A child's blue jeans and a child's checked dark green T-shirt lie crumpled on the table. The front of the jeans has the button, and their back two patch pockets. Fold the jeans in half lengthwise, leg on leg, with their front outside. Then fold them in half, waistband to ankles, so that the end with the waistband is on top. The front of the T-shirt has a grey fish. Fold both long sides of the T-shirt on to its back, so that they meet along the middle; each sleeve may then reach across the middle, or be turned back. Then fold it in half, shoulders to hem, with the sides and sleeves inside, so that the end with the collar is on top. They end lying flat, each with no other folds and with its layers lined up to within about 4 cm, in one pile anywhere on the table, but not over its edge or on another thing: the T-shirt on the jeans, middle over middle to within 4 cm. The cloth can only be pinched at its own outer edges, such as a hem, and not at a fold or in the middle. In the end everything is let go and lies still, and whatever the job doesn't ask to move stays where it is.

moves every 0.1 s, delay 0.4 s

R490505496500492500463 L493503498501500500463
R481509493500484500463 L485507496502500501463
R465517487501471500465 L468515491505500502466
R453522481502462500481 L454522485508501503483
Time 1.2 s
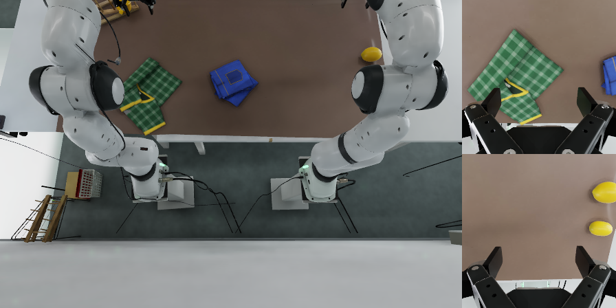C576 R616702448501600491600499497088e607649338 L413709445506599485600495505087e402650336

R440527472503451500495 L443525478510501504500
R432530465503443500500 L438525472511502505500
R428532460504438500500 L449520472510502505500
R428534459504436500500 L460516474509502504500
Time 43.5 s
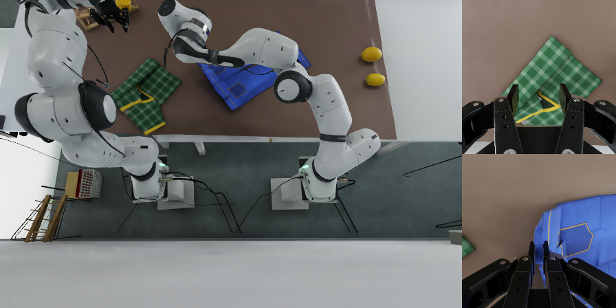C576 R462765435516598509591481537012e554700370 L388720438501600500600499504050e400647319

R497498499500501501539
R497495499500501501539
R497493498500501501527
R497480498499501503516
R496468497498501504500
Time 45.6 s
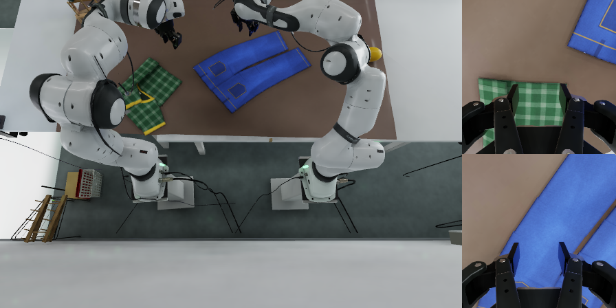C576 R521758469506600498582494443050e595681380 L438745440499600500581501441050e406648328

R531518523502523503500 L531543518500513501500
R514525514502515502500 L518543517501509502500
R500532506501508502500 L509543516501505502500
R492537502501505503500 L505543514501503502500
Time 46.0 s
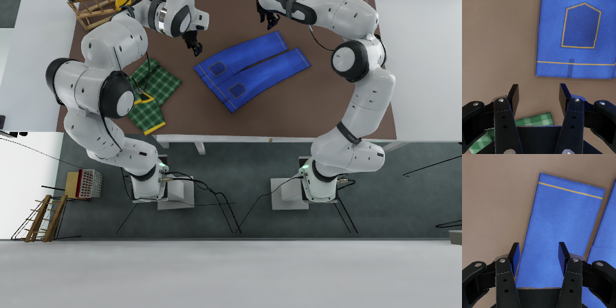C576 R545761482503600498556497417050e604680380 L459756441501600499561499421050e410651338

R490534503500503503500 L504538511501503502500
R490531504501502503500 L503532509
R491523506501502503500 L502526508
R491518507 L502521507
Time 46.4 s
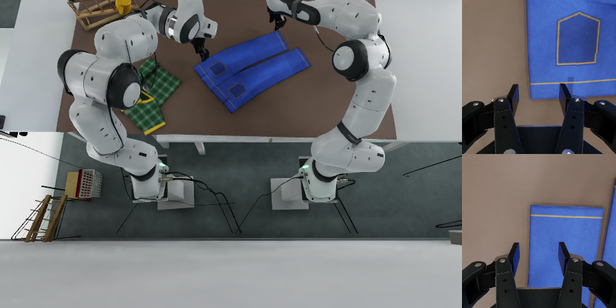C576 R554769485503600499542498409050e606680381 L465768443501600499555498416050e413654346

R491515507 L502519507
R492514508 L502519507
R492515508 L502520507
R492516509 L502521507
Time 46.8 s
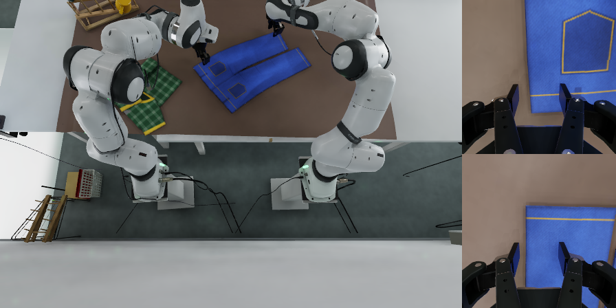C576 R553778484501600499541498409050e607682382 L465776444501600498554498416050e414656350

R492516509 L502521507
R492517509 L502521507
R492516509 L502521507
R492516509 L501521507
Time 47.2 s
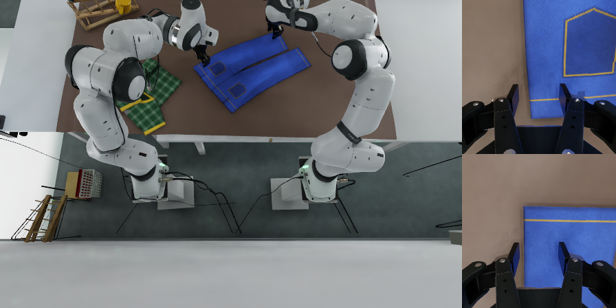C576 R553781484501600498541498409050e607683383 L465780443501600499553498415050e414657352

R492515509 L501517507
R492515509 L501516507
R492515509 L501516507
R492515509 L501516507
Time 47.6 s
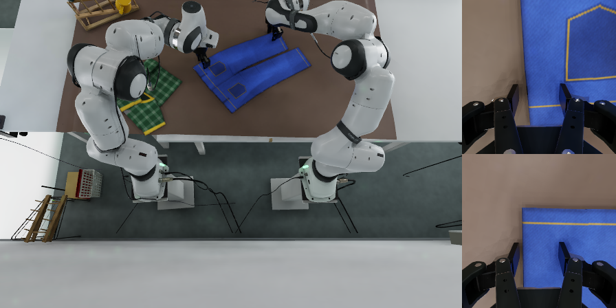C576 R553784484500600498541498409051e607684383 L465783443501600498553498415050e415658353

R492515509 L501516507
R492515509 L501516507
R492515509 L501516507
R492515509 L501516507
R492509509502500500460 L501510507501500502460
R492503509502500500460 L501504507501500502460
R492503510502500500460 L501504507501500502460
R494506509502500500466 L499508507501499502470
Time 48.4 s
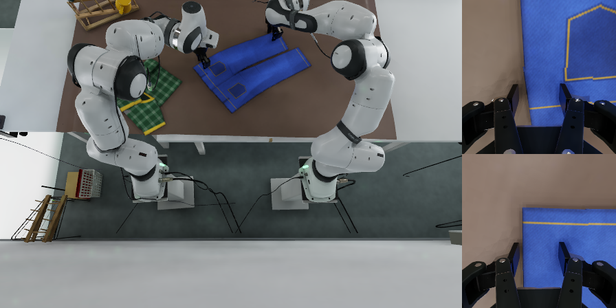C576 R553784484500600498541498409051e607684383 L465783443501600499553498415050e415658353

R496507507501500500481 L500508506501499502486
R496507507501500500488 L500508506501499502488
R495507507501500500488 L500508506501499502488
R495507507501500500488 L500508506501499502488
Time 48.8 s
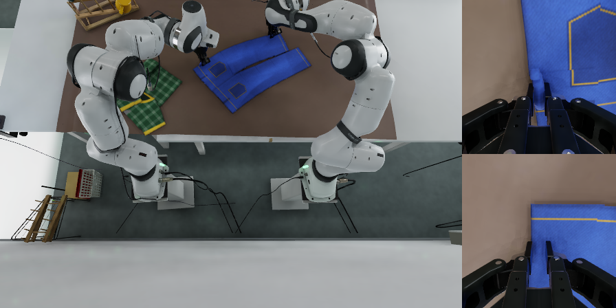C576 R552783484500600499541499409015e607684383 L465782444501600499553499415013e415658353

R495507507 L501508506
R494507506 L501508505
R495507505 L501507505
R496507504 L501507505
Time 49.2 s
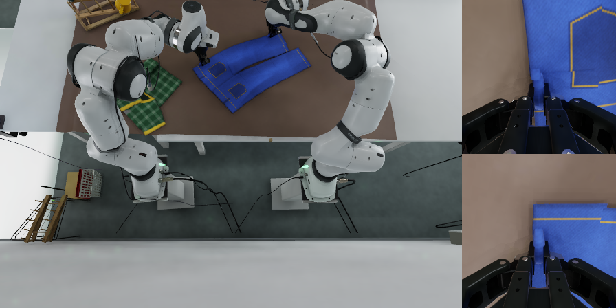C576 R552783485500600499541499409012e607684383 L465782444501600499553499415012e415658353

R496507504 L501507505
R496507504 L501507505
R496500504502501501490 L501500505501500501490
R496494504503501502490 L501493505503500503490
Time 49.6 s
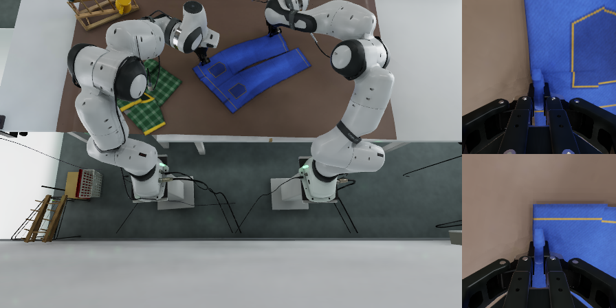C576 R552783485500600500541500409012e607684383 L465782444500600500553500415012e415658353

R496481504508501505490 L502477504507500506490
R498468502511501507490 L503462502510500509490
R505453494514500509490 L507445495513500511490
R512441484515500509490 L509433486515499512490
R519438472516500509490 L512429475515499513490
R524440462516500509490 L513431467515498513490
R529448454515499508490 L516439460515498513490
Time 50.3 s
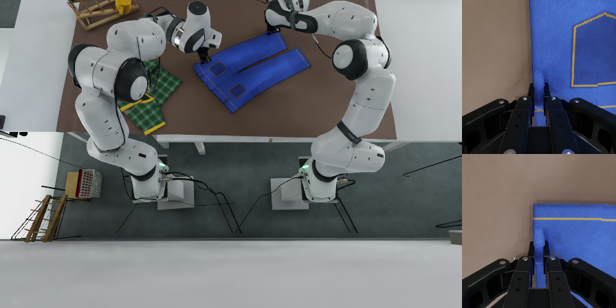C576 R550781489495600508541509409012e609682382 L466779446494600507553509415012e416657351

R533455450515498507490 L518447455515498513490
R538464448516498506490e490443414 L521457452515498514490
R539471448516499505490e478450414 L524464450515498514490
R535484458512500500490 L514475463510498510490
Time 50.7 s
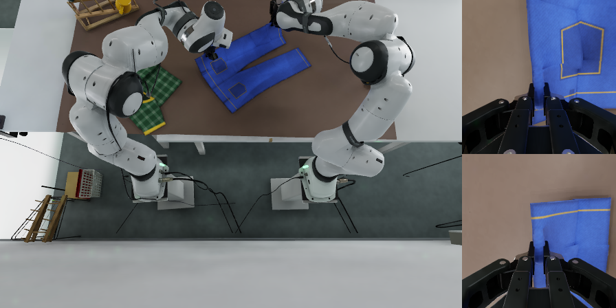C576 R552764487482595525538530412012e616669370 L473761442482596522551528419012e416653340

R533491463509501497490 L516481463510498509490
R529499469508501496490 L505487477507498506490
R526500472508500498490 L511487471509498508490
R528502474508500498490 L506489478507498507490
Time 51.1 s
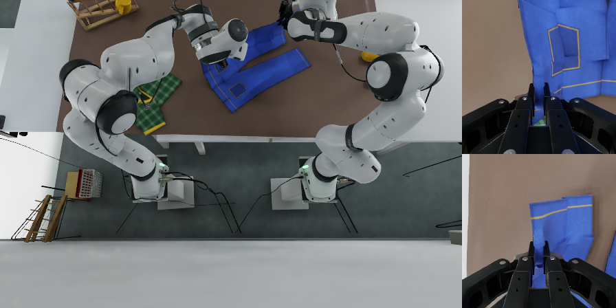C576 R558752476469587539534548420012e619655351 L482749428471588536547546425012e416650330

R532506469508500499490 L515492468507498507490
R534507464508499501490 L523496461506497506490
R533509458507497502490 L529504455505497505490
R531509455506496504490 L534511453504497504490
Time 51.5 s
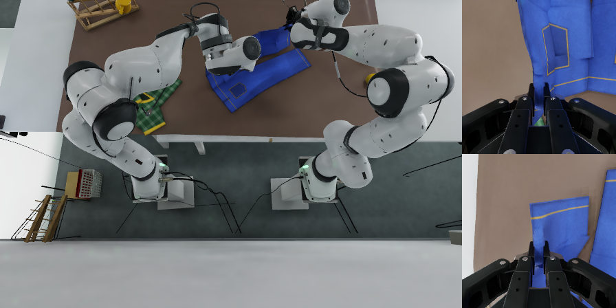C576 R564749467468583546534556424012e616650338 L487746420465583543545555430012e417650328

R528512454504495504490 L535521456503497503490
R526516455503495503490 L534528460502496502490
R523524458503495501490 L531536464501496502490
R521530461503495500490 L529541468501496501490
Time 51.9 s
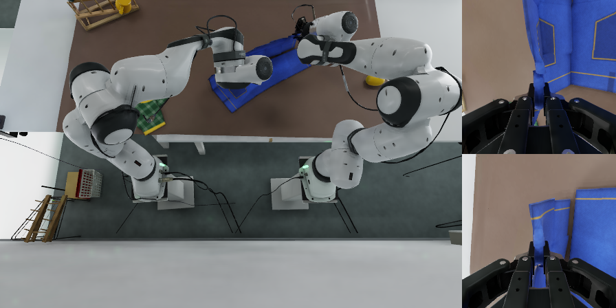C576 R575753458471580552534559427012e622648330 L494747408462579547544561434012e420650326

R517535467503496499490 L525543474501497501490
R516537472502496499490 L521543478501497501490
R511531480502497499490 L516534484
R505524486501497499490 L513526489
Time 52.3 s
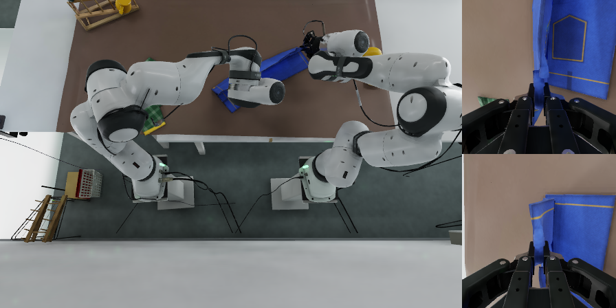C576 R584759446468578553535562429012e633650323 L504756395461578548546562436012e426653330

R500514492501497500490 L510513495
R498506496501497500490 L507503498
R498503498 L503500498
R499502498 L501500498
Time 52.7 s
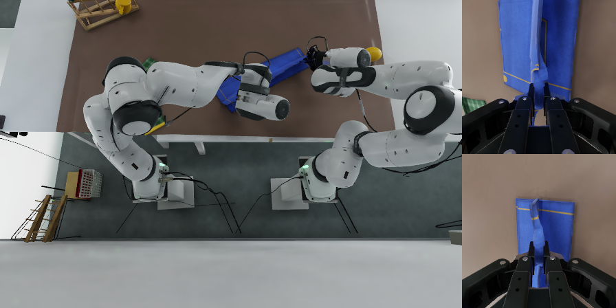C576 R589769438468578553537562431012e638652323 L509770387460578548547563438012e433657335

R499502498 L501500498
R498502498 L501500498
R498502498
R498502498
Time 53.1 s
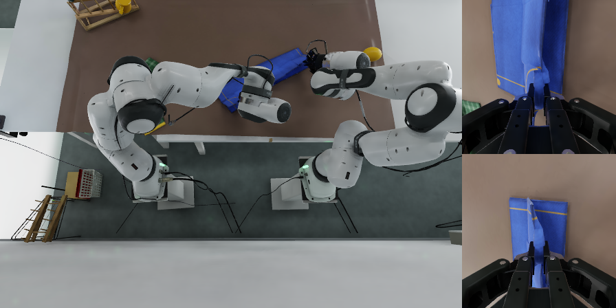C576 R589771437467578554537563431012e639653325 L511772387460578548547563438012e436658336

R499501499
hold
hold
hold
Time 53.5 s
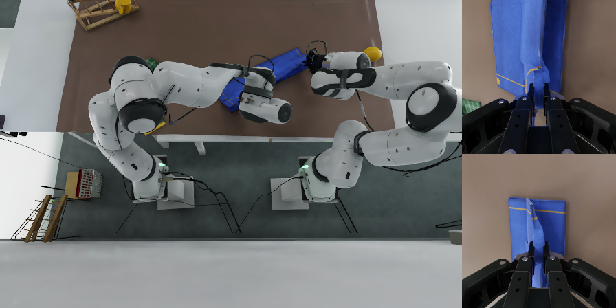C576 R589771437467578553538563432012e640653325 L511772386459577548547563439012e436659337

hold
R501500499500501499539 L499499499500500499539
R502499499500501499539 L499499499500500499539
R502496498499501499539 L500495498499500498539
R503492498498501498527 L501492497498500497526
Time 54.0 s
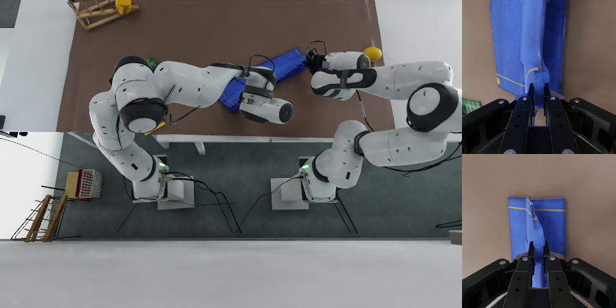C576 R589771437466578553539563433012e641653325 L511772386459577548547563439012e437659337

R506479495492500494515 L502478495492499493512
R509469491485501491500 L503463492486499488500
R491467483482492487500 L479453502484501486500
R473468478481483484500 L453448513486502486500
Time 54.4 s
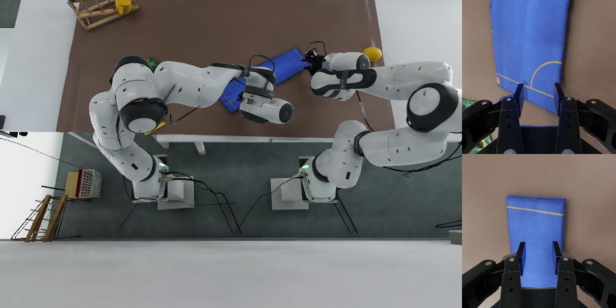C576 R588771436466578553539563433041e640653323 L512772386459578548547563439045e436659337

R450478473484474484500 L425455521491502488500
R435486471488469487500 L407464523495502491500
R427493469491466487500 L400472522497502492500
R423496468493463487500 L400475519497502492500
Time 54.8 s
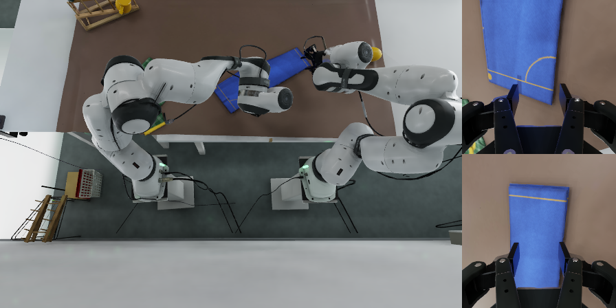C576 R585764432468585542548553430051e635650314 L512766385465587535555549432051e430655334

R423497470494461486500 L403477518496503492500
R424499473496461484500 L405477518496503492500
R425503476497461483500 L408477518496503491500
R423506479498462482500e432491537 L411478518496502491500
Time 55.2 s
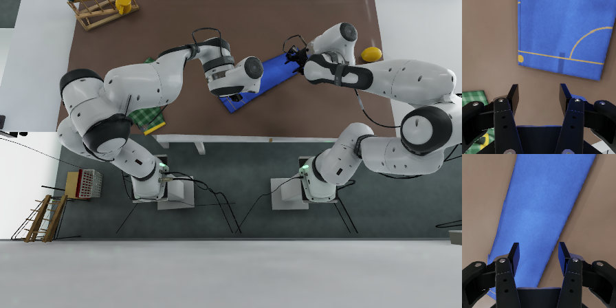C576 R564759422467592521574539445051e632649314 L489756394472592526558538428051e414649318

R421509480500462482500e420492532 L413479518496502490500
R420511481501462482500 L414479517496503490500
R420511481503462482500 L416480517496503490500
R420511482504462482500 L417480516496503491500
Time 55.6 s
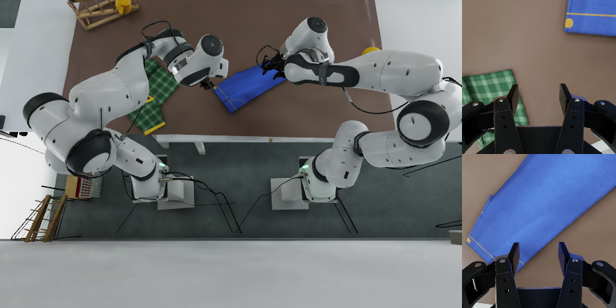C576 R540757410471596505593529480051e627648322 L461750402476595520560531426051e401648304

R423512484505464483500 L418479515495503491500
R424514484506466484500 L418479515495503492500
R440523490506474486500 L419477517495502492500
R456532495504481489500 L419475520495502492500
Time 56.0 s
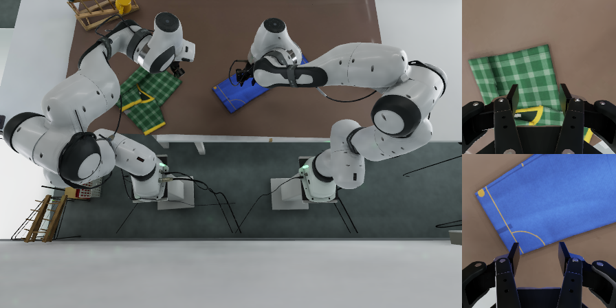C576 R515758399482598497596518520051e609647328 L434744411483597515562523425051e393650297

R476542501502490491500 L419475522495502492500
R489546505501495493500e447520490 L420476525494503492500
R495544508501499496500e456518492 L427480526494503493500
R496542509501500497500 L435483527494503494500
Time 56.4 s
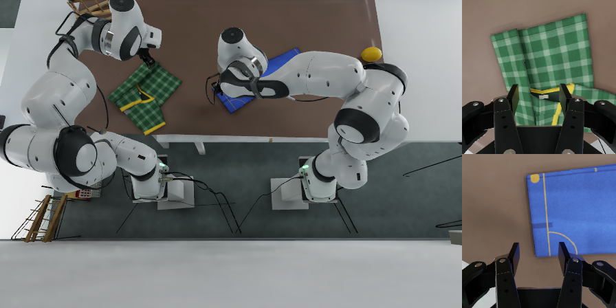C576 R494760392493600499585506552051e587649326 L407740417489599509564514424051e390650296

R497535508501501497500 L448487524495502495500
R499530506 L459489522495502496500
R499526506 L476492515497502497500
R499523505 L488493510498503497500
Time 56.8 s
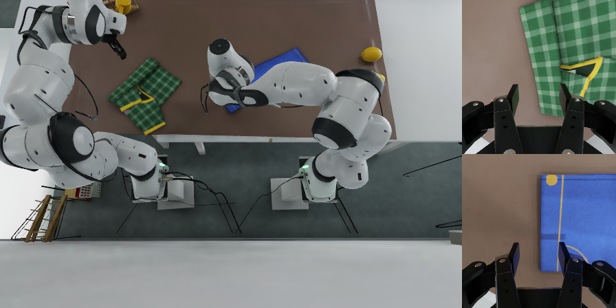C576 R490771391498600499581502558051e574653324 L382733423496600505564506424051e388650300

R499523504 L497495505500503497500
R500524504 L501495502500503497500
R500521503 L501495501501502497500
R500518503 L501495500501502497500
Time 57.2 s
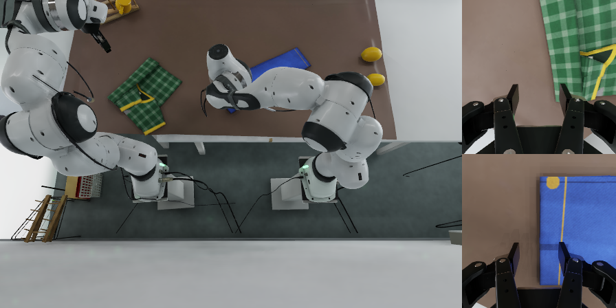C576 R490777392499600500581501558051e569655323 L369731428497600500565502424051e389648310

R500515504 L500496500501502498500
R500513504 L500497500
R500512504 L501498500
R500511504 L502499499
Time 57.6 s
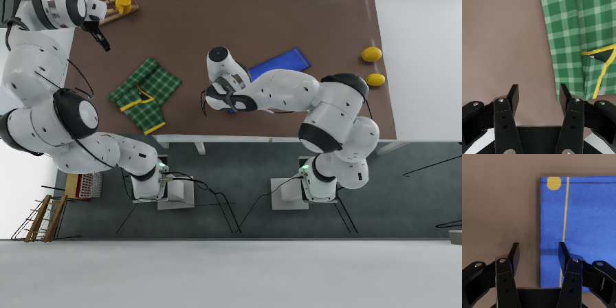C576 R490780392499600500581501558051e567656323 L369731429498600499564501423051e390648312

R499508504 L502500499
R498504503 L502500499
R500504502 L502500499
R501504501 L502500499
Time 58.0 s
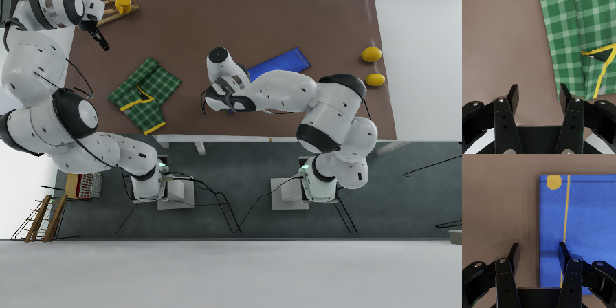C576 R490782392499600500582501558051e566657323 L369730429499600500563500422051e389648312

R501504500 L502500499
R501504500 L502500499
R501504500
R501504500
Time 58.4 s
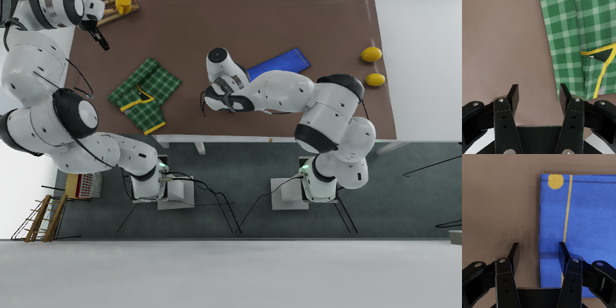C576 R489783393499600500582500557051e565657323 L369730429499600500563500422051e389648312

R501504499
R501504499
R502504499
R502504499
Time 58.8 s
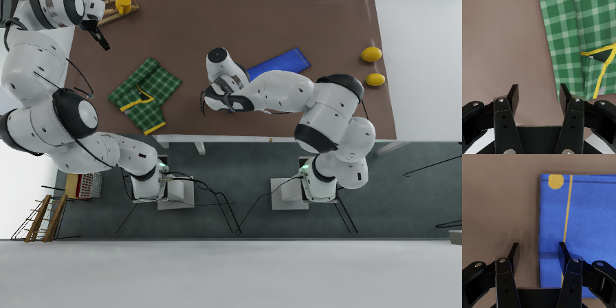C576 R489783393499600500582500557051e565658323 L369730429500600500563500422051e389648312

R502504499
R502504499
R502504499
R502504499
R502504499500500499460
R502504499500500499460
R502504499500500499460
R504506498500500499467
R505507496499500498480
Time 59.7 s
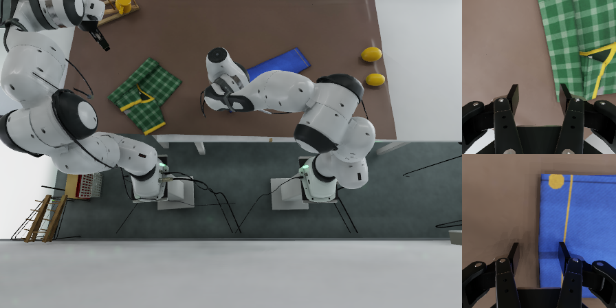C576 R489783393499600500582500557050e565658323 L369730429500600500562500422051e389648311

R505507496499500498488
R505507496499500498488
R505507496499500498488
R505507496
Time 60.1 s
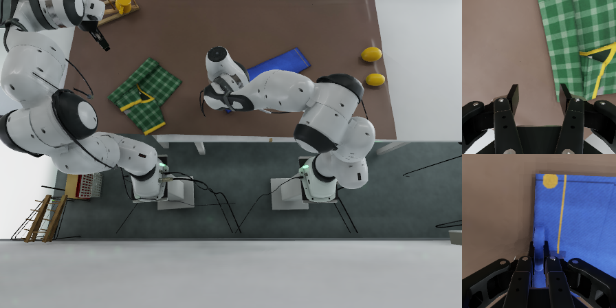C576 R488782394499600501582501557012e565658323 L369730429500600500563500422051e389648311

R505507496
R505507496
R505507496
R505507496
R505507496
R506500496498500500490
R506493497497500501490
R509478498496500504490
R511463499494499507490
R516442502491500511490
R522426502488500515490
R530417503486500517490
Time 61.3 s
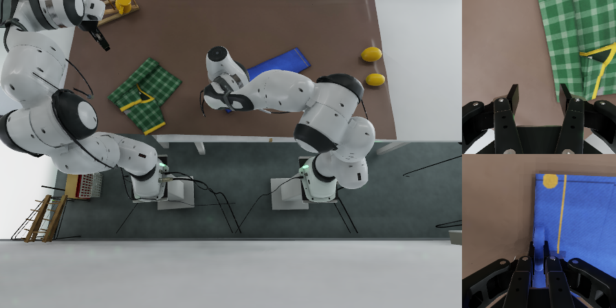C576 R488782394498600500582501557012e565657324 L369730429500600500563500422051e389648311

R536416504485499519490
R543421504485499519490
R546427505485499519490
R549434507485499519490
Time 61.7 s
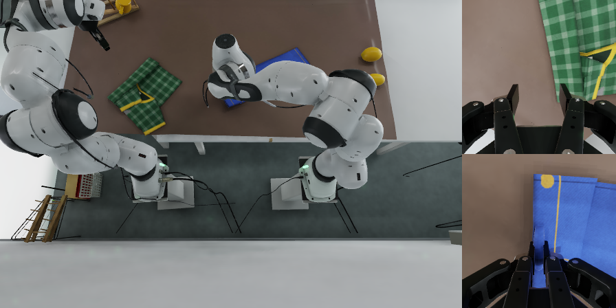C576 R491771399491600497582510557012e573654326 L369730429500600500563500422051e389648311

R551439509485499518490
R553445513485499518490e567500513
R554448517486499518490e559503514
R555453519486498518490
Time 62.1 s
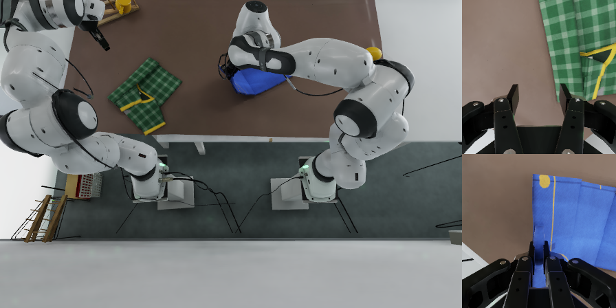C576 R501749406473595487578529555012e592648329 L369730429500600500563500422051e389648311

R555458519485498518490
R556468522486498517490
R555476524487498515490e514507521
R539486516490498510490e511506519
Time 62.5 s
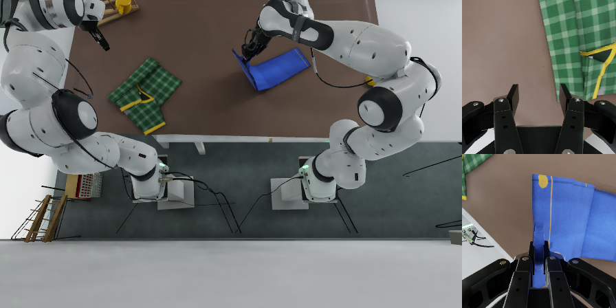C576 R518734415458588477572548550012e607647332 L369730429500600500563500422051e389648311

R539497517492498506490
R542504519492498505490
R551514523492498504490
R560523525491497504490
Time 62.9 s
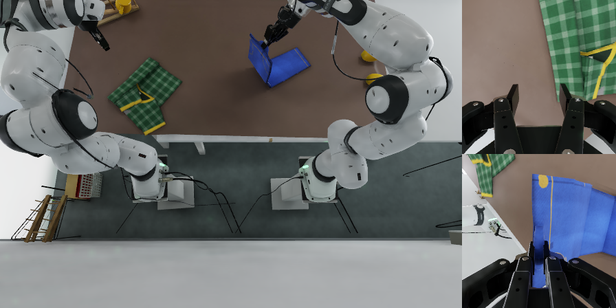C576 R536724425443576469562565544012e614649336 L369730429499600500563500422051e389648311

R561534525490497505490
R557544525490496505490
R552554523490496504490
R547560522490496503490
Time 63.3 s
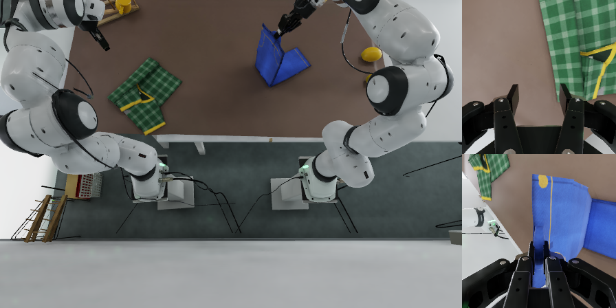C576 R549723435441575471562566543012e618651341 L369730429499600500563500422051e389648311

R541568519490496502490
R538573517491496502490
R532579514491496501490e525547544
R528583512491496501490e521548543
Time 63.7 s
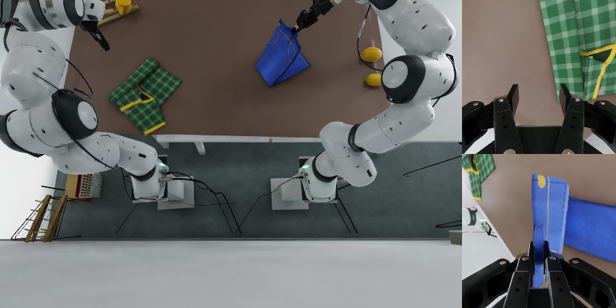C576 R568731446439573471561568542012e631658350 L369730429499600500563500422051e389648311

R520582509492497500490
R513579506492497499490
R507568501493497499490
R503559498493496499490
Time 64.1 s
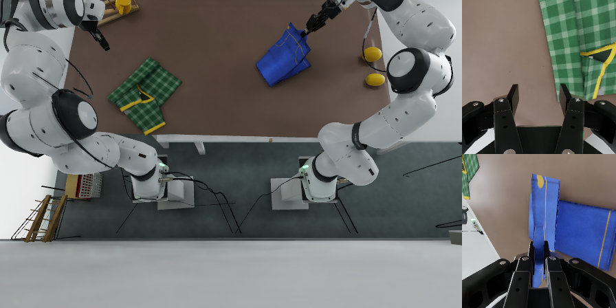C576 R581746453437572469559569540012e639668359 L369730429499600500563500422051e389648311

R500546494494496499490
R498538492494496498490
R497533490494496498490
R496531489494496498490
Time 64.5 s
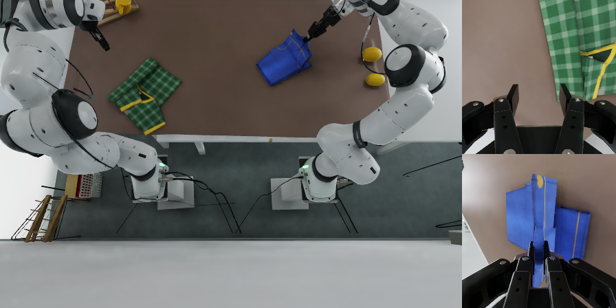C576 R587761458437571468559571539012e643675366 L369730429499600500563500422051e389648311

R496531488494496498490
R496532487494496498490
R495529488494497499490
R497524489494498499490
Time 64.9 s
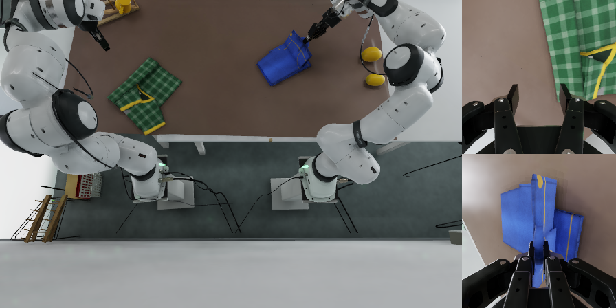C576 R588763459436570468559571539012e644678368 L369730429499600500563500422051e389648311

R500523488494498498490
R500523488495498498490
R499521489495498498490
R498515491496499499490
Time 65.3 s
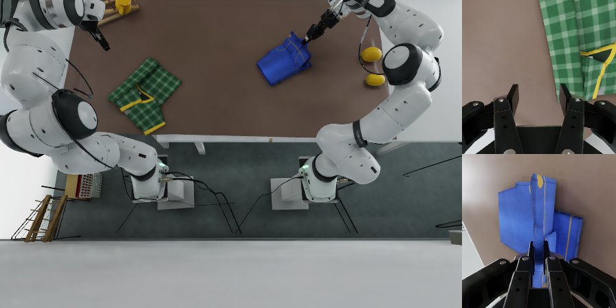C576 R587765459437570467558571540012e643679369 L369730429499600500563500422051e389648311

R497507493497500500490
R498499496
R500494498
R501492499
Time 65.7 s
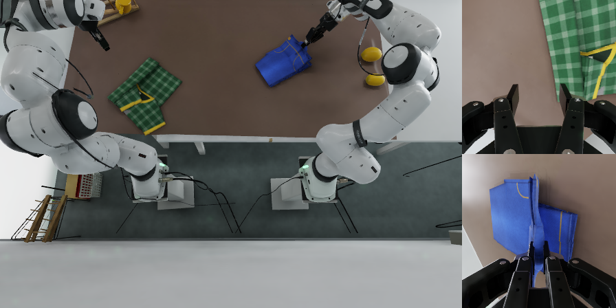C576 R588770457439570464558571539012e644681371 L369730429499600500563500422051e389648311

R501492499
R502493499
R502493499
R502495498
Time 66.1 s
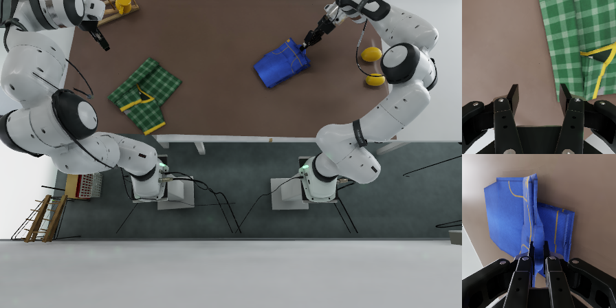C576 R587773456438569462558572537012e644683372 L369730429499600500563500422051e389648311

R502497498
R501499498
hold
R499501498
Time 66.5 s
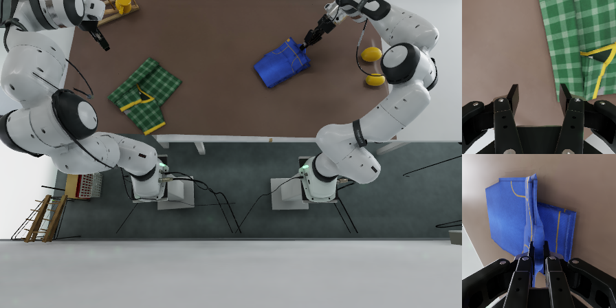C576 R587772456439569462558572538012e644682371 L369730429499600500563500422051e389648311

R498500499
hold
R498500501
hold
